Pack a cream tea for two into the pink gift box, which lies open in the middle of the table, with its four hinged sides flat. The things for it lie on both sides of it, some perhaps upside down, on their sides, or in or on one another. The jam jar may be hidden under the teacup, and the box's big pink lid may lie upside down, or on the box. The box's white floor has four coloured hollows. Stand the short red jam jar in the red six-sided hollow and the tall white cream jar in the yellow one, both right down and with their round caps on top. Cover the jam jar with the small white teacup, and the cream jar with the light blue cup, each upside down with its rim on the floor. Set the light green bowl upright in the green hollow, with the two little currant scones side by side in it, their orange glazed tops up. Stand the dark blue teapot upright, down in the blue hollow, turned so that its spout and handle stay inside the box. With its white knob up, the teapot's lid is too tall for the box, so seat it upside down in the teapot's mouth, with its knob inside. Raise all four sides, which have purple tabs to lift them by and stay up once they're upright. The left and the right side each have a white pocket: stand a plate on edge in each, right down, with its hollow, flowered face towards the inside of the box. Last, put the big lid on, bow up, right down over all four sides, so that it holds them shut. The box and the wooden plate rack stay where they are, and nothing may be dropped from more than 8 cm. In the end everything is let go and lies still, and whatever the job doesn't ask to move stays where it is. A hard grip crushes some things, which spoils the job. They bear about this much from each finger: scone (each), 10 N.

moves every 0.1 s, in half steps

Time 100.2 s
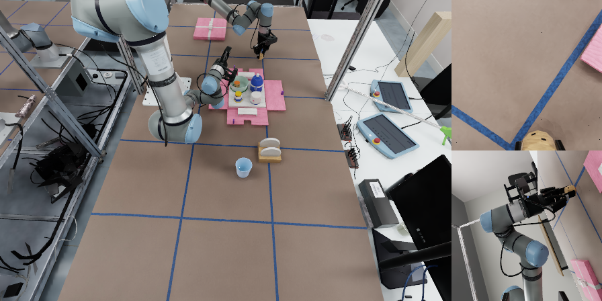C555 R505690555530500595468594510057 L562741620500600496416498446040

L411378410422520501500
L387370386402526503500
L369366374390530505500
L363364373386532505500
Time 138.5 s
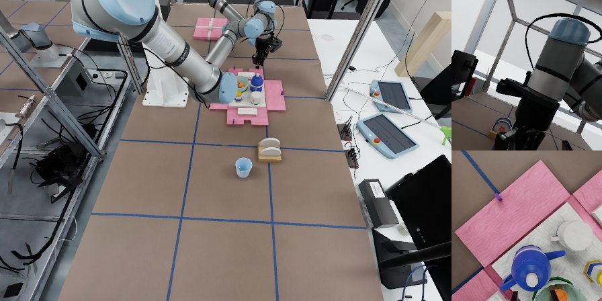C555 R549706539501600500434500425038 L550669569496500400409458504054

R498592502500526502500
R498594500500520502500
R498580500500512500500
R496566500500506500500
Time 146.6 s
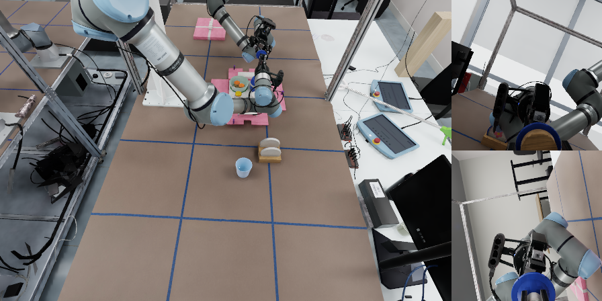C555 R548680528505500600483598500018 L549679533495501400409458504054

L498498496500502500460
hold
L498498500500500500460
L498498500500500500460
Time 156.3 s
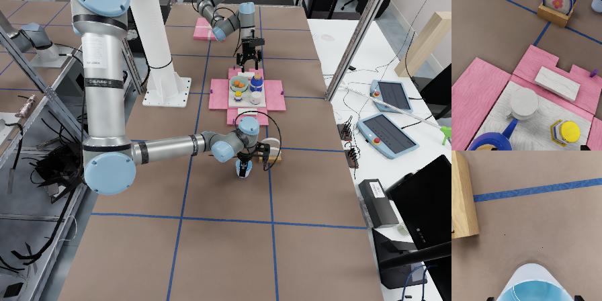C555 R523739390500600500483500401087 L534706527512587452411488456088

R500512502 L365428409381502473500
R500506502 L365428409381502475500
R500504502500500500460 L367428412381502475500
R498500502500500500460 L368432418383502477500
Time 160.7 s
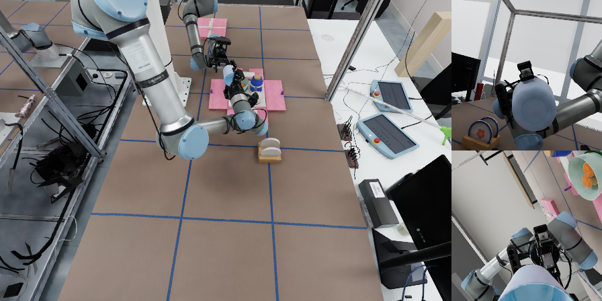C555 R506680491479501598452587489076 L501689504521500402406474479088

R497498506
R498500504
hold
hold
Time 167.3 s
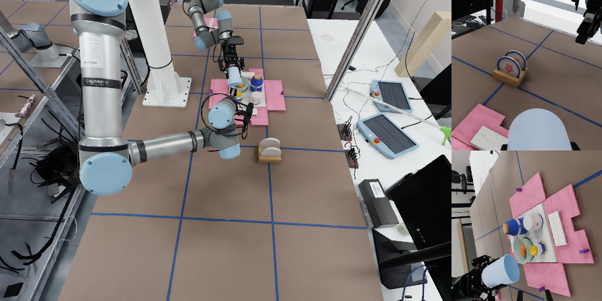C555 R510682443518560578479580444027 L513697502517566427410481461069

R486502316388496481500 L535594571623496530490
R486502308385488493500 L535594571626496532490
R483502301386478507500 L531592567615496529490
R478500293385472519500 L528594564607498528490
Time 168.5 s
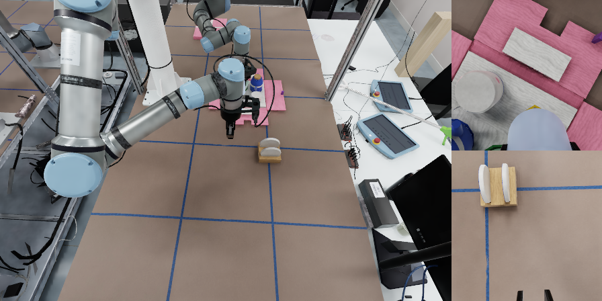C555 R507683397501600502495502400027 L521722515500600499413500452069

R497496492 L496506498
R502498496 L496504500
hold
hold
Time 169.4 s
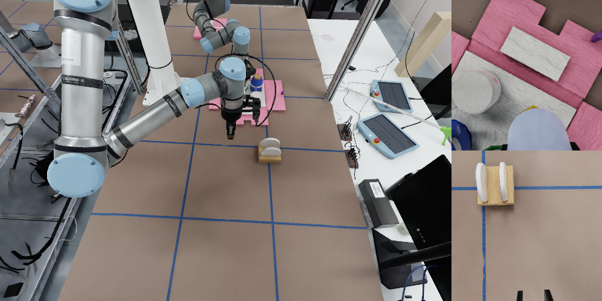C555 R507682396500600500496500400027 L520723515500600500412500452069

L502512500
L502518500
L500526502
L500530502
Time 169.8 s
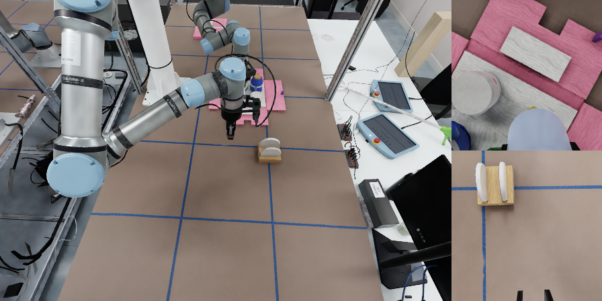C555 R507682396500600500496500400027 L520724515500600500412500452069

L500534502502500500490
L500534502
L500534502
L500534500
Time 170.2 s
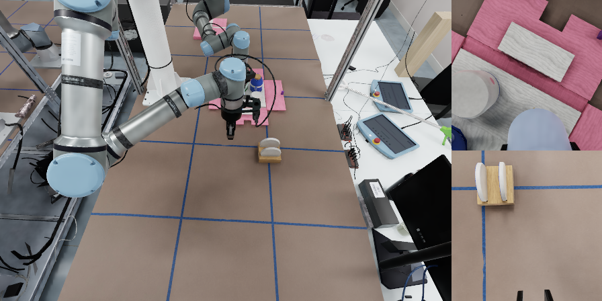C555 R507682396500600500496500400027 L520728515500600500412500452069

L500534500
L500534500
L500536502
L500536502502498502490
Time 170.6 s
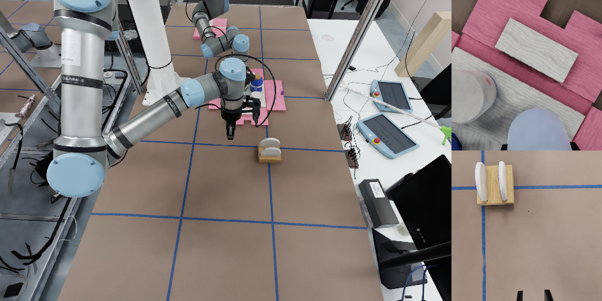C555 R507683396499600500496500400027 L520732515500600500412500452069

L500534502
L500532502
L500526500
L500518498
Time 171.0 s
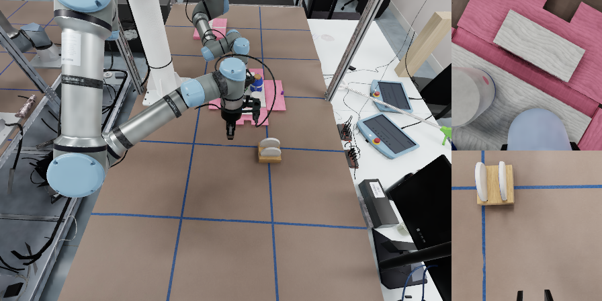C555 R507683396499600500496500400027 L520736515500600501413500451069

L500512496
L500508496
L500504496
L500502496
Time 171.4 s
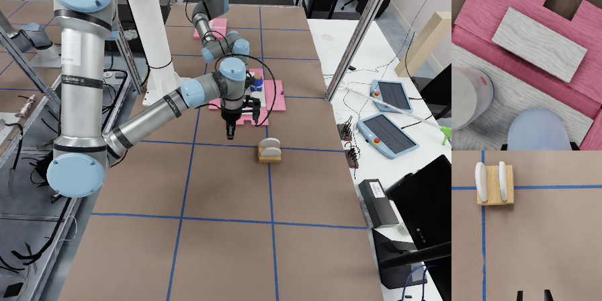C555 R507682396500600500496500400027 L520737515499600501413500451069

hold
hold
hold
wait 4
R499508514502510502500 L502500502500500500516
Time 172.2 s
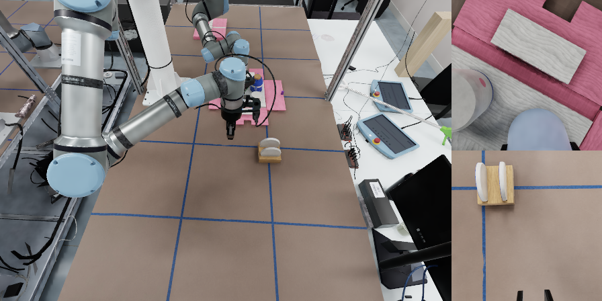C555 R507682396500600500496500400027 L520737515499600501413500451069

R501518528505518506500 L500500502500500500516
R504544564513544511500 L502482502500500500516
R505568596518566518500 L502462502500500500516
R508590628524588524500 L500424504500502500512
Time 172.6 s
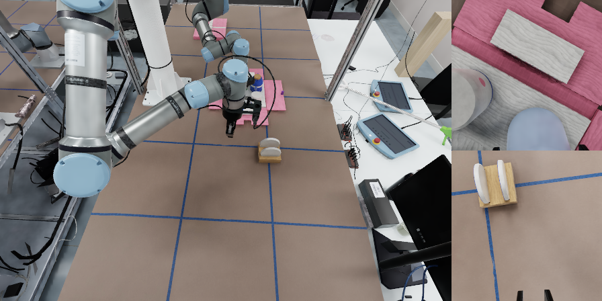C555 R508687403497600505480504402027 L520736515499600501413500451085

R510606650529602527500 L503390510
R510614664531610529500 L502376526498506498500
R510618670531614531500 L502374542496508498500
R510620672533618533500 L499394574494514497460
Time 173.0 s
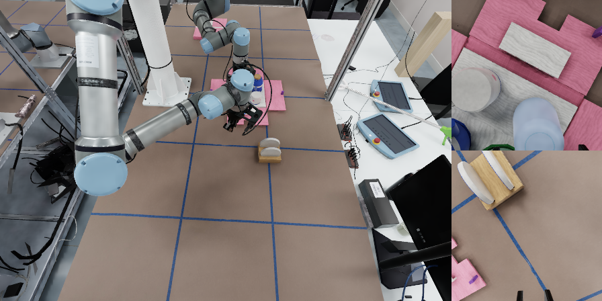C555 R509699421492598520440511421027 L520722517500600500412500453085

R509622674533620533500 L498418605492518497460
R509624678533622535500 L494452645487526495460
R509626682535624535500 L493480677483530496490
R509620674533618533500 L489502704482536496460
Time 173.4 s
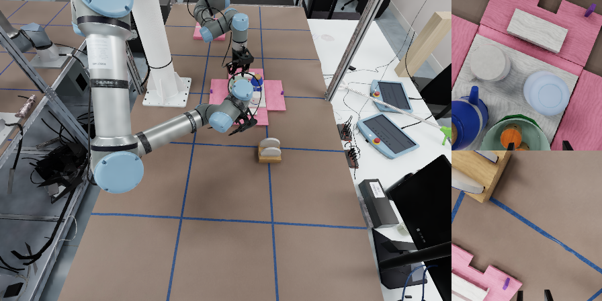C555 R511712439493594535412510454027 L519716532501600496408499462050

R510614666533612533500 L489516720479538494472
R507596640529596527500 L488524730479540494483
R505578614524578524500 L486526734477542494483
R501554578518554516500 L487528736477542494500
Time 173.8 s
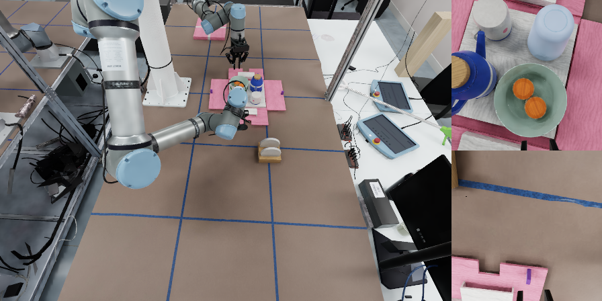C555 R512723456499588547400504492027 L518719559501599487402498478028

R498532546511532511500 L484528735477542494500
R498518524505516506500 L487524716479538494500
R499510510502508504500 L487522696481536494500
R500506504 L489516654485528495500
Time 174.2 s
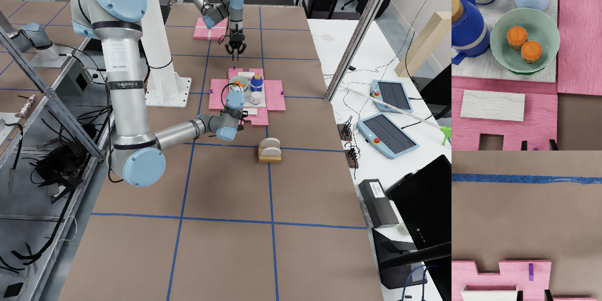C555 R512726460501587550400500502027 L516722585500597478400499494027

R500504500 L491512617490522497500
L495506575494514499500
L498502544496508498500
L500500524
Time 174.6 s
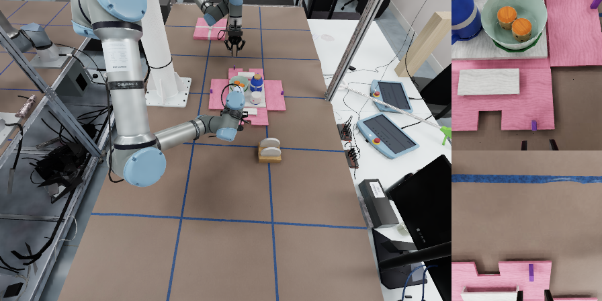C555 R512726460501587550400500503027 L515724595499597474400500502027

L501498512
L501498508
L501498506
L502498504
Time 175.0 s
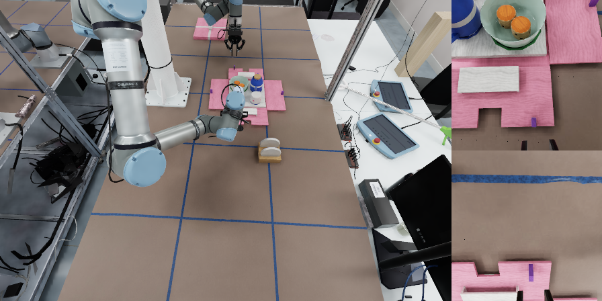C555 R512726460501587550400500502027 L515724597500597474400500502027

hold
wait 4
R501512508 L499514494
R502524516 L499530490
R501550532 L498558484
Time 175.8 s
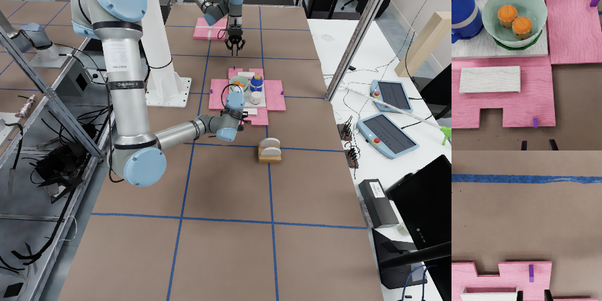C555 R512727460501587550400500502027 L516724596500596474400501502027

R500574544 L498586478
R501586550 L498598474
R499590552 L498602474
R500578544 L498588478
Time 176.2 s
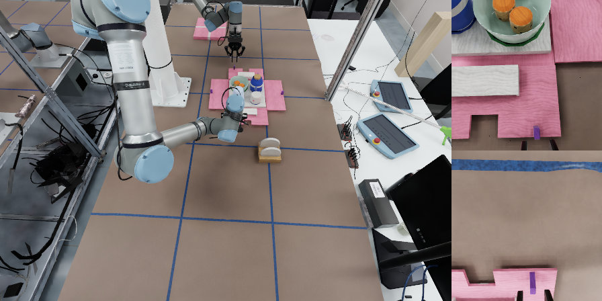C555 R513736466501587550400500502027 L516735594500596474400501502027

R499564536 L498572482
R498544524 L497550488
R498528516 L497532492
R499516510 L498520496
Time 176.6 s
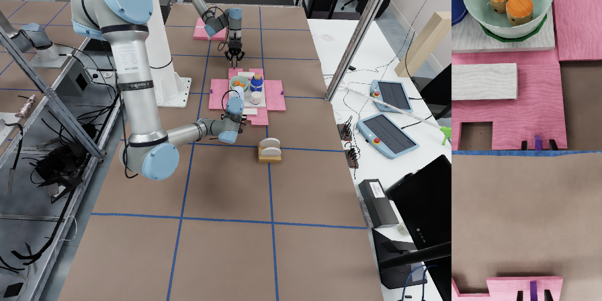C555 R513742469501587550400500502027 L516741592500596474400501502027

R499508506 L498512498
R498504502500498500473 L498508498500500502473
R500502500500498500473 L498504500500500500473
R500500498500498500473 L498502500500500500473
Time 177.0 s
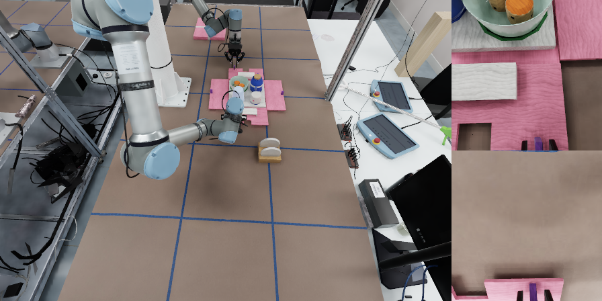C555 R512743470501587550400500502022 L515742592500596474400500502020

hold
R500498498500500500483 L498500500500500500488
R500498498500500500491 L498500500500500500492
R500498498500500500491 L498500500500500500492
R500498498500500500491 L498500500500500500492
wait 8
R500492500498502500491 L498494500502500502492
R500486502496502500491 L498488498
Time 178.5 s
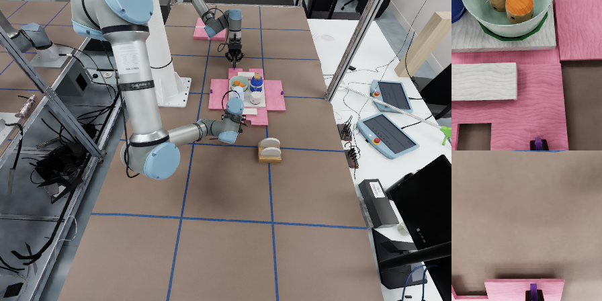C555 R512743470501587550400500501009 L515742592500596474400500502009

R501470506490502499491 L497470492506500501492
R501454510486502499491 L499454488508500501492
R502442518480502500491 L500440478510500501492
R502434526476500500491 L501432470512500499491
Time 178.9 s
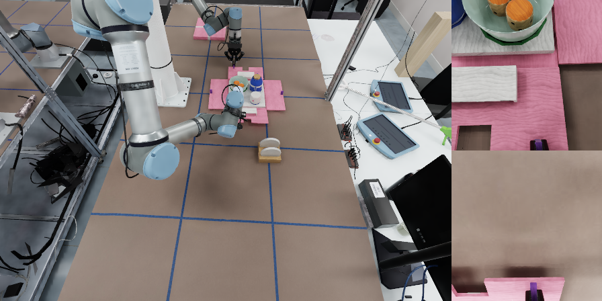C555 R512739471501589545400500502009 L515739590499597477400499502009

R503432534474500500491 L502428462514500499491
R504432542474500499491 L504428455514500499491
R503434550472500499491 L503432447514500499491
R503438556472500499491 L503436443514500499491
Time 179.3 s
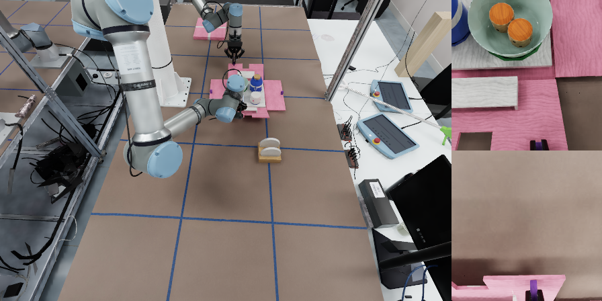C555 R513731476501594534400500502009 L515731585499598483400499502009

R502444560472500499491 L502442438514500499491
R502450564472500501491 L502448434514500499491
R501456570472500501491 L501454428514500499491
R501462572472500501491 L501460426514500499491
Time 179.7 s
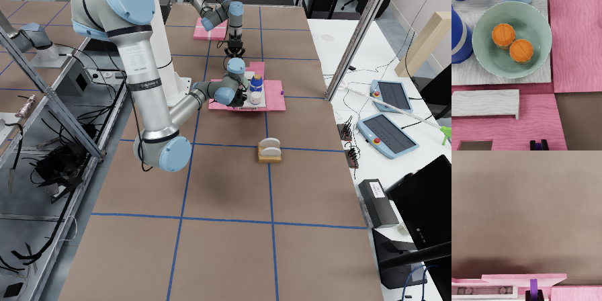C555 R513726483500597523400500502009 L515725577499599489400499502009

R501470576472500499491 L501470422514500499491
R501476578472500499491 L501476422514500499491
R501484578472500499491 L500486420514500499491
R501490578472500499490 L501492422514500499491
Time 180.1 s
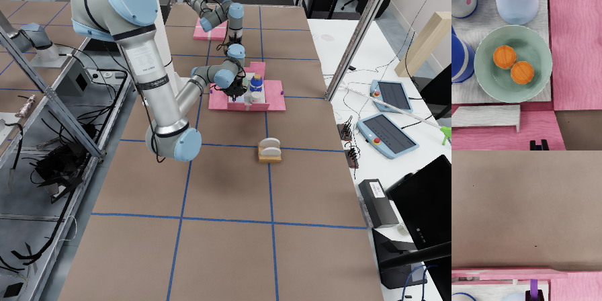C555 R513723493500599511400500502009 L514722568500600494400500502009

R501496572476500500491 L499498430512500499491
R500502566478500500491 L500504438512500499491
R501502552484500500490 L499504452510500499491
R500502540488500499491 L501504464508500499491
